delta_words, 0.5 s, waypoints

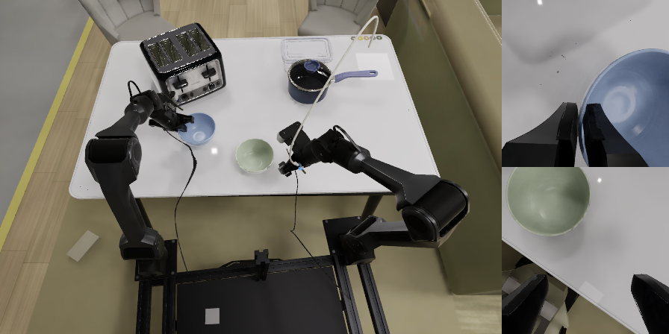R 122 777 430, -23 92 31, 81 0 59, 81. L -261 837 596, 21 94 25, 98 -20 -6, 4. Camera 910, -1 88 47, 100 2 0

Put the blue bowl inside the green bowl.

R right 0 tipaway 0 open 1 L right 129 up 49 near 41 cw 19 close 4
